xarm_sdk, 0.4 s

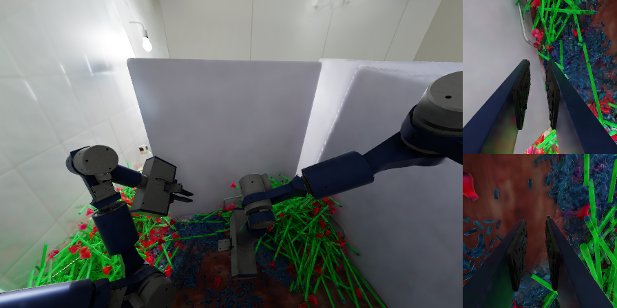R 407 10 66, 33 20 -92, 94 6 35, 17. L 515 166 197, 45 -48 -75, -87 -3 -50, 14. Base. Camera 111 0 596, 87 3 -49, 2 -100 -1
right.set_servo_cartesian([407.1, 10.2, 65.8, 159.4, -9.3, 97.4])
right.set_gripper_position(167)
left.set_servo_cartesian([514.9, 166.0, 196.5, -146.6, -25.6, -104.1])
left.set_gripper_position(137)
base.move(0.0, 0.0, 0.0)

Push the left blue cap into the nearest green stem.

right.set_servo_cartesian([411.3, 21.3, 53.4, 165.7, -6.3, 95.9])
right.set_gripper_position(168)
left.set_servo_cartesian([514.9, 166.0, 196.5, -146.6, -25.6, -104.0])
left.set_gripper_position(135)
base.move(0.2, -0.2, 0.0)
